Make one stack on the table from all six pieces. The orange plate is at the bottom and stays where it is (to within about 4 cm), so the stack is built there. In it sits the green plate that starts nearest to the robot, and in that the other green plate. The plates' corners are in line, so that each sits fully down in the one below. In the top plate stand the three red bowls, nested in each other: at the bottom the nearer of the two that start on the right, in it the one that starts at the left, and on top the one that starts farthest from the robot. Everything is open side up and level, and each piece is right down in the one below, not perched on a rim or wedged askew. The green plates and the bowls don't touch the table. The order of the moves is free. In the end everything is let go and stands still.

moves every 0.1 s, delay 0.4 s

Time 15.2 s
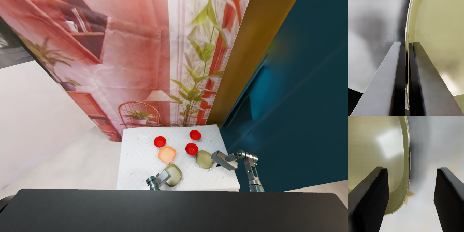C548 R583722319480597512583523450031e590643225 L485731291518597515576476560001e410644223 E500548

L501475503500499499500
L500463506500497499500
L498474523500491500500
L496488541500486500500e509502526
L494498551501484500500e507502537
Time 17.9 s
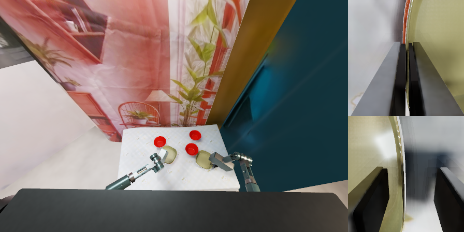C548 R581732320480597512583523449031e590643228 L481728325511597522545476586001e412643250 E500548

hold
hold
hold
R500501500500500500469 L499493499500500500530
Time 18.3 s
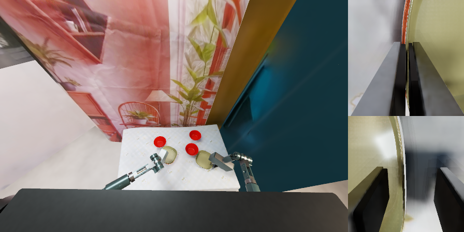C548 R581732320480597512583523449031e590643228 L481728325511597522545476586001e411643252 E500548

R500500500500500500469 L498486498500500500530
R500500500500500500491 L492482506501503499513
L485480514502506499500
L473484532504511498500
L465488547505516496500
R502495499 L460488554505517496500
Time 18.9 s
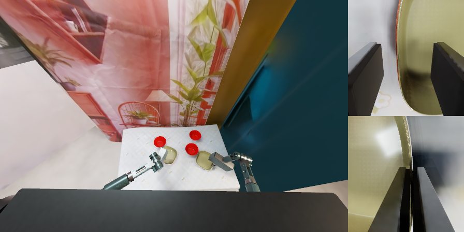C548 R581732321480597512583523450001e590643228 L481725326511597522545475586031e410643251 E500548

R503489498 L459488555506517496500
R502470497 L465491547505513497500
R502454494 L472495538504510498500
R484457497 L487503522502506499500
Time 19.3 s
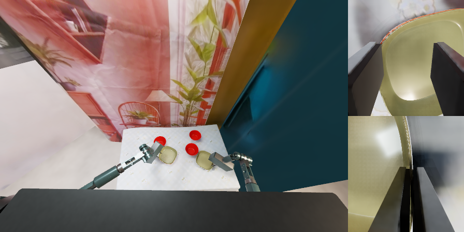C548 R581732321480597512583523450001e590643228 L470718340522595523560468573031e397641259 E500548

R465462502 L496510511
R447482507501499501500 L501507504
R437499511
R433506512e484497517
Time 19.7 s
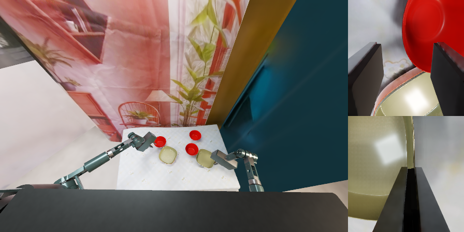C548 R581718319481597513583523450000e588643225 L458715358531592525571460559031e385635271 E500548

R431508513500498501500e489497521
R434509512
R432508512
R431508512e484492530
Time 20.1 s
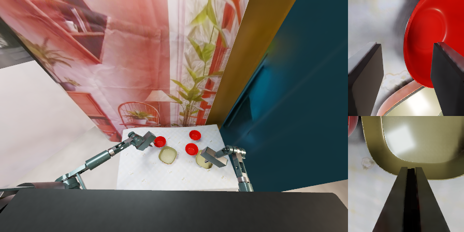C548 R558712322480597513583524450000e579641228 L457717359531592524571461558031e386634273 E500548

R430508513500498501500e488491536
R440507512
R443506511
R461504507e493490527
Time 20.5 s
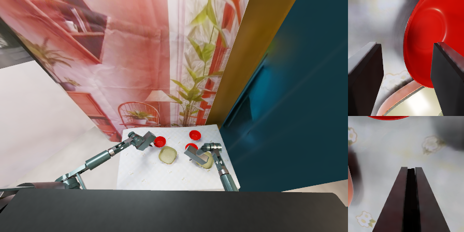C548 R530717328480597512584524451000e570638237 L457717359531592524571461558031e386634273 E500548

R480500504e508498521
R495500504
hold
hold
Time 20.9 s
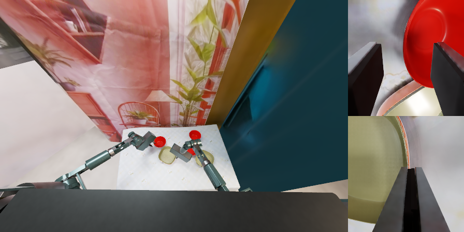C548 R505720332479597512585524453000e563633251 L457717359531592524571461558031e386634273 E500548

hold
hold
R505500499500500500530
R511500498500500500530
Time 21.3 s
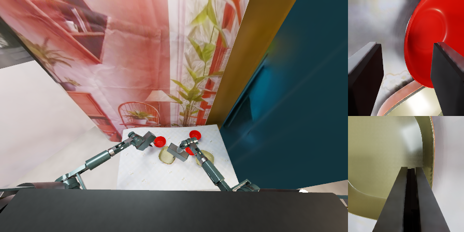C548 R502720333479597512585524453000e565632255 L457717359531592524571461558031e386634273 E500548

R532499496500500500514e533515493
R550499493e549520488
R566501493
R569501492
R571501491
R571500491
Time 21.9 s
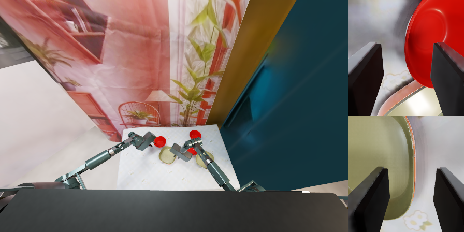C548 R510719333478597512584525453030e573636253 L457717359531592524571461558031e386634273 E500548

R570500492
R569500492
R570500491
R569500491e537497480
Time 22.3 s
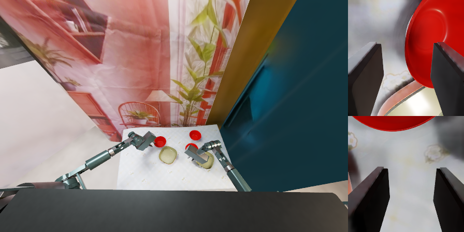C548 R539719329478597512585525453030e594642244 L457717360531592524571461558031e386634273 E500548

R560501492500501499500e529496483
R547502494
R525508497
R508514500
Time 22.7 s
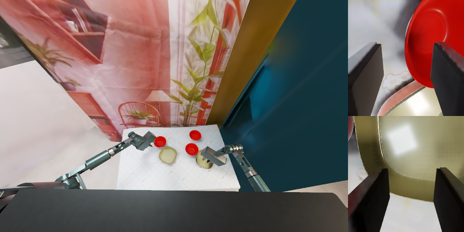C548 R567718325478597513585525453030e612642236 L457717360531592524571461558031e386634273 E500548

R500508500
hold
hold
hold
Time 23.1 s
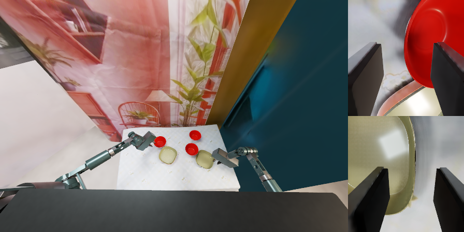C548 R584720322480597513585524452030e621641231 L457717360531592525571461558031e386634273 E500548

R498506501499500499500
R497512503
R495517504
R494521503
R495517501
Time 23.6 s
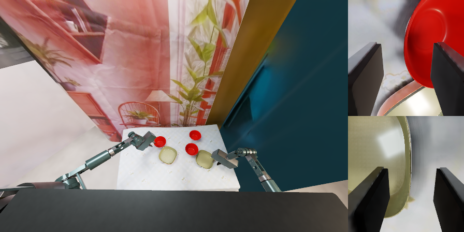C548 R584722322480597512585523452030e620641231 L457717360531592525571461558031e386634273 E500548

R497511501
R499505501
hold
hold
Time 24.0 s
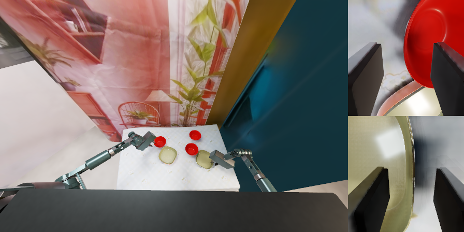C548 R582729323480597511585523452030e617642233 L457717360531592525571461558031e386634273 E500548

hold
R500500500500501500470
R500500500500501500470
R500500500500500500491
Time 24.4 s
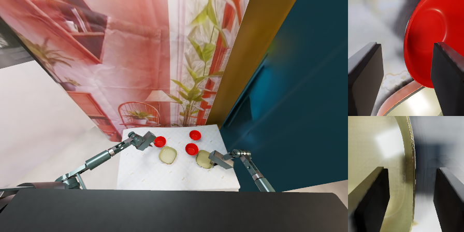C548 R581731323480597511585523452030e616642234 L457717360531592525571461558031e386634273 E500548

hold
hold
hold
R501495499
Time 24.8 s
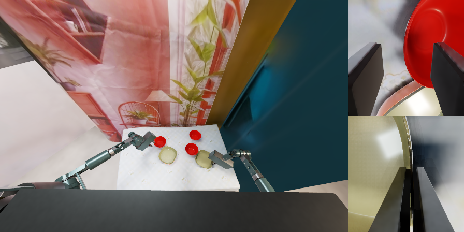C548 R581731323480597511585523452001e616642234 L457717360531592525571461558031e386634273 E500548

R503489497
R510472493
R516458488
R509461492
R501469494
R474484501
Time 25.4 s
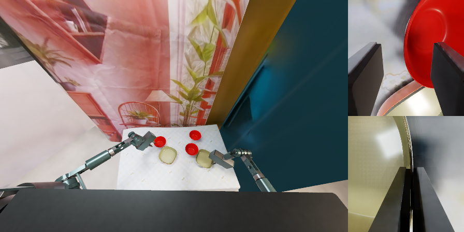C548 R582727323480597512585523452001e618641233 L457717360531592525571461558031e386634273 E500548

R451498508
R438501510
R432501512501498501500
R431502512
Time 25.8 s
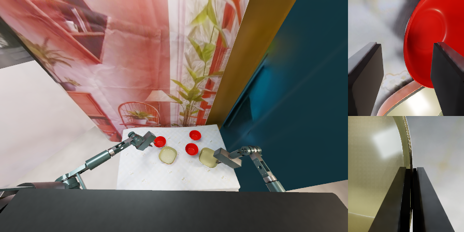C548 R583713319481597511585522451001e621640230 L457717360531592525571461558031e386634273 E500548

R430502512e449499520
R431501512e448496520
R430501512500499501500
R431501512
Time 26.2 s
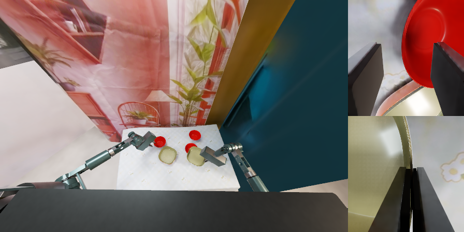C548 R558714323481597512585522453001e606642236 L457717360531592525571461558031e386634273 E500548

R431501511500498501500
R438500510
R446500509
R466500506e490489524
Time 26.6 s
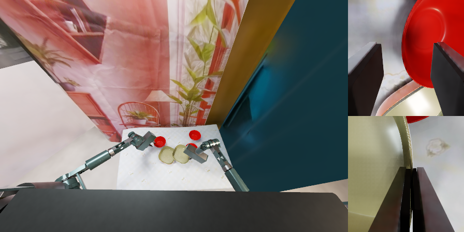C548 R530715329481597512585523453001e586640246 L457717360531592525571461558031e386634273 E500548

R485501502e506496518
R498507504
R500512501
R500508500
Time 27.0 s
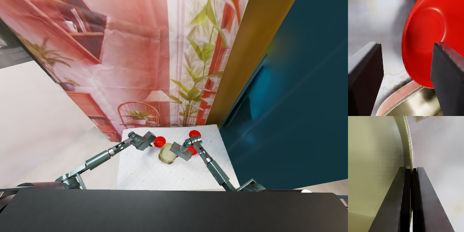C548 R505716333479597511586524454001e571634256 L457717360531592525571461558031e386634273 E500548

R500502500e505500504
Re505500504
hold
hold
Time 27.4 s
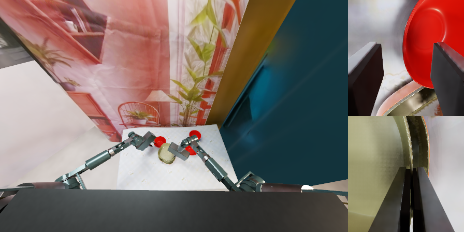C548 R504719334480597511586523455001e572633260 L457717360531592525571461558031e386634273 E500548

hold
R500504497500501501500
R501507495
R501511495499502500500
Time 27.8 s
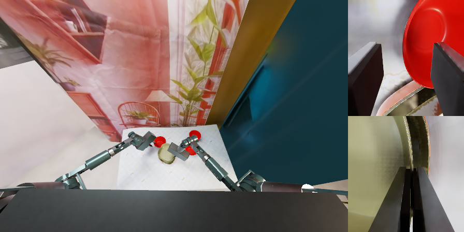C548 R503719334479597511586524455001e573633261 L457717360531592525571461558031e386634273 E500548

R501514497e506499507
R501513498e508499509
R502511500
R501508501
R500505500
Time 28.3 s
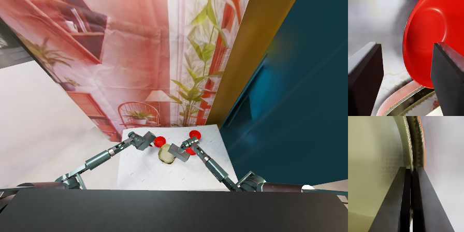C548 R503723332479597511585524453001e573634261 L457717360531592525571461558031e386634273 E500548

hold
Re505500504
Re506500504
hold
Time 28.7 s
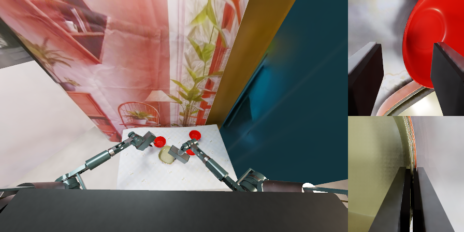C548 R504727332479597511585524452001e575633263 L457717360531592525571461558031e386634273 E500548

hold
hold
hold
R502494499500500500530
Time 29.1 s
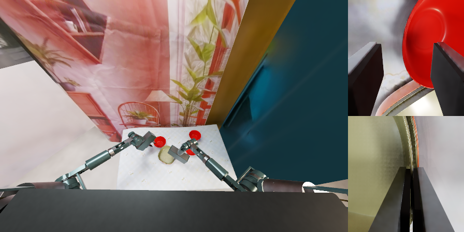C548 R503727332479597511585524453001e575633264 L457717360531592525571461558031e386634273 E500548

R503488499500500500530
R514483501501500501512
R524479503501500502500
R541486506502500503500
R554493511503500504500e552511489
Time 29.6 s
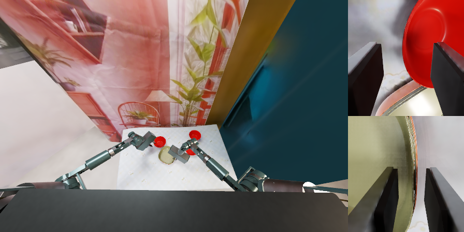C548 R504725332479597512585524453024e577634263 L457717360531592525571461558031e386634273 E500548

R564496512503501504500e556508489
R567497513503501504500
R564495513503500504500
R563495513503500504500
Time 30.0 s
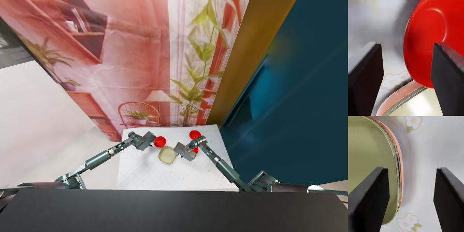C548 R516717335474596514583529453030e590637259 L457717360531592525571461558031e386634273 E500548

R552497510503501503500
R540500508502501502500
R519507505
R505512504e494502499
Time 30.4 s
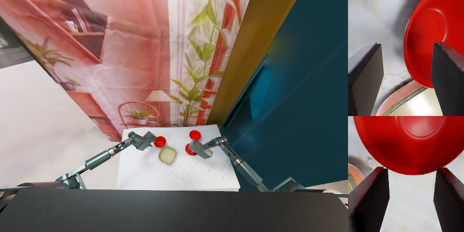C548 R543715339467593518581537455030e611639254 L457717360531592525571461558031e386634273 E500548

R498507501e492502499
R498502499
hold
hold
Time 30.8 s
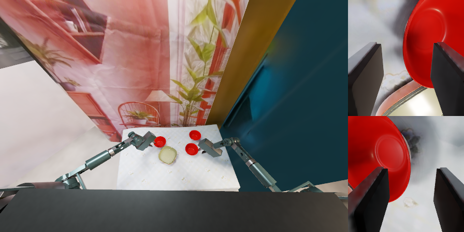C548 R556716343465591521579541455030e621638252 L457717360531592525571461558031e386634273 E500548

R497505502
R495511505
R492516505500499500500
R490520505
R492516503
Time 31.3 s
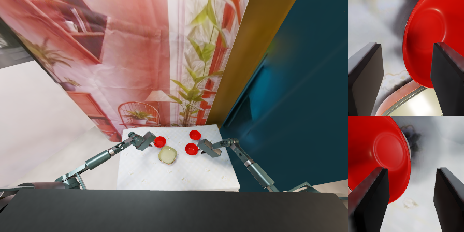C548 R556717343465591520579541455030e619638252 L457717360531592525571461558031e386634273 E500548

R495510502
R498504501
hold
hold
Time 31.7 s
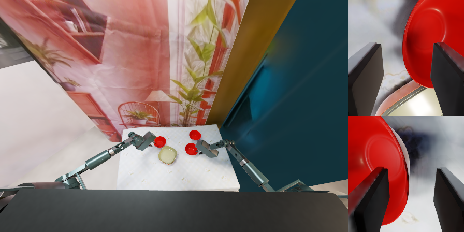C548 R553725344465591520580541455030e614639254 L457717360531592525571461558031e386634273 E500548

hold
R500500500500500500470
R500500500500500500470
R499500500500500500492
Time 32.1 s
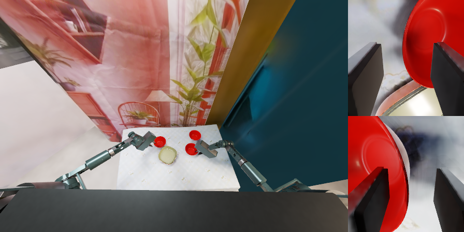C548 R552727345465591520579541455030e613639255 L457717360531592525571461558031e386634273 E500548

hold
hold
hold
R500495500
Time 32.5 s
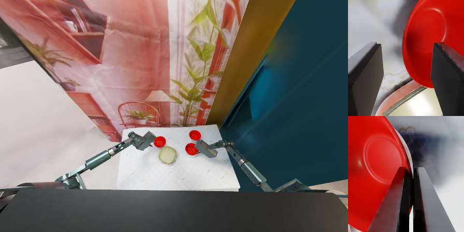C548 R552726345465591520580541455002e613639255 L457717360531592525571461558031e386634273 E500548

R500490500
R496473500
R492458499
R474464496
R457475492
R444491489
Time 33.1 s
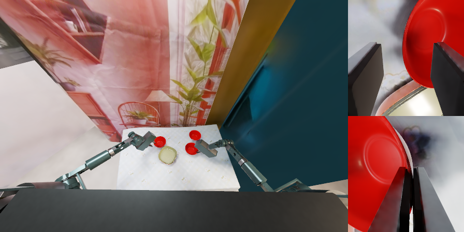C548 R551722345465591520580541455002e613639255 L457717360531592525571461558031e386634273 E500548

R438505488
R435508487e449500499
R433508487e447498499
R438507487
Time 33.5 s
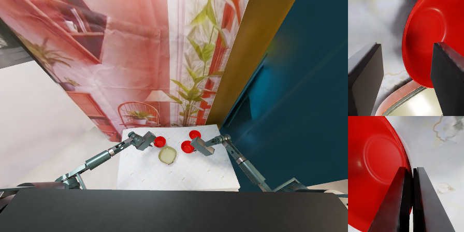C548 R539710343465592520580540455002e609639255 L457717360531592525571461558031e386634273 E500548

R446506489
R464504493
R481501497
R493500500
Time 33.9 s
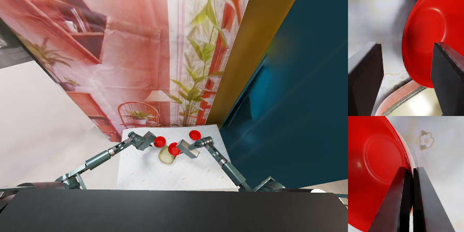C548 R512713338465591521580541455001e590639255 L457717360531592525571461558031e386634273 E500548

Re503499504
Re503499504
hold
hold
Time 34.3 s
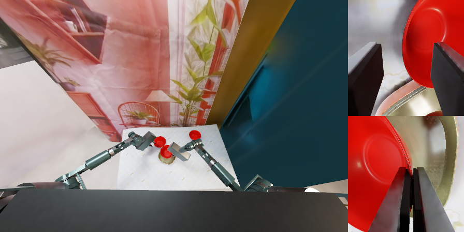C548 R499716335465591520580540455001e581637256 L457717360531592525571461558031e386634273 E500548

hold
R501503498 L501505501501501499500
R503506497 L502511501
R503511498 L504517502
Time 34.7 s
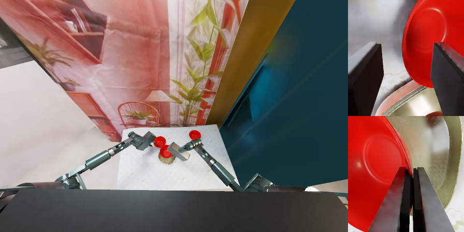C548 R498715335464591520580541455001e581637257 L457717360531592525571461558031e386634273 E500548

R502515498 L507520504
R501513499e503499507 L506514504
R500511499e504498508 L503509502
R501507501 L502504502
R500505500
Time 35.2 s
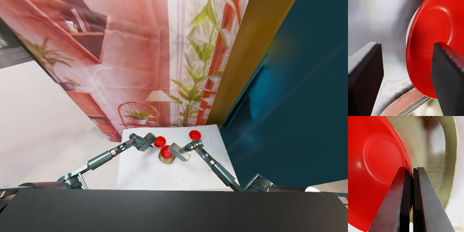C548 R499718335465591521580541456001e582637257 L458723360532591525571459557031e388634273 E500548

R500502500
hold
hold
hold
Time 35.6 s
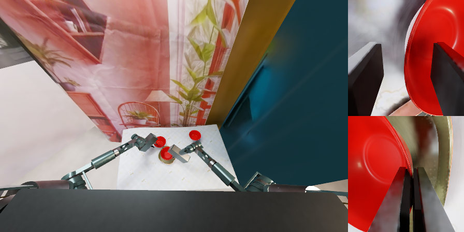C548 R500722335464591520580541455001e582637258 L460726361532591525571459558031e391634275 E500548

R503494499500500500529 L500500500500500500469
R506487497500500500529 L500500500500500500469
R518484504500501500513 L500500500500500500490
R529484511500503500500
R543491524500505499500
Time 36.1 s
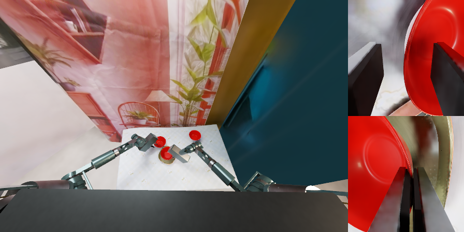C548 R500722335464591520579541455009e583637259 L460726361532591525571459557020e391634275 E500548

R554497532500507499500
R558499535500507500500
R559498538500507500500
R559498538500507499500 L500495500
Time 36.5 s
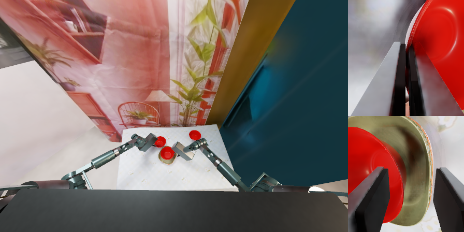C548 R509716338465591521578541453030e590638258 L460726361532591525571459557001e391634275 E500548

R559498538501507499500 L499491501
R559499537501508500500e516495511 L501477499
R560499537500508500500e513494513 L502464496
R548499531500506500500 L512469482
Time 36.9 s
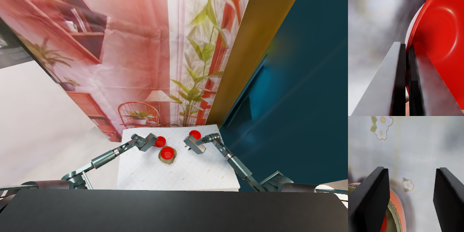C548 R533715352467591524573541445030e601637262 L460726361532591525571459557001e391634275 E500548

R539500526500505500500 L520477469
R520506517500503500500 L529488456
R504511509 L532495451
R499507503 L531498453e515515466
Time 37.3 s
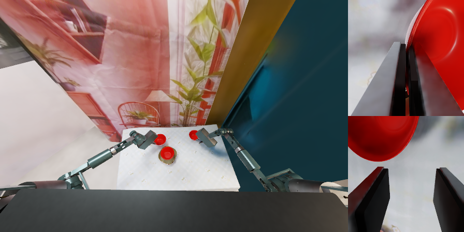C548 R558714367470591528567540437030e608635267 L461714360532591526571459557001e388634273 E500548

L526498460e516512469
L517499474
L508500487
L503500495
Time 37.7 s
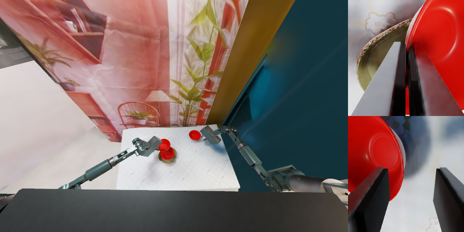C548 R566717373472592529564540435030e609633271 L472709342532591526571459557001e389639263 E500548

hold
hold
hold
R498506502 L500505501
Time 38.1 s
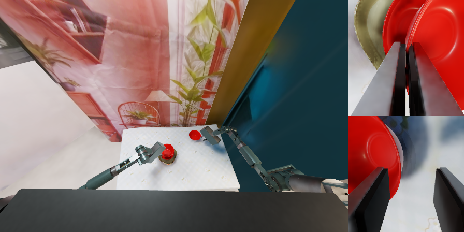C548 R566718373472592528564540435030e609633271 L478708333532591525571459557001e393642255 E500548

R496511504 L500509501
R494515506500501499500 L499514500
R493520506 L499518500
R493515504 L500517499
R496510503 L500515499
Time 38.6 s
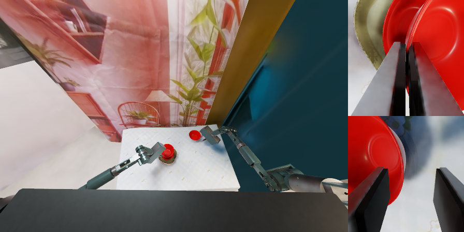C548 R566719374472591529564540435030e608633272 L478710333532591525571459557001e393642255 E500548

R499505501 L499510500
L499506500e505501496
L500503500e504502496
hold
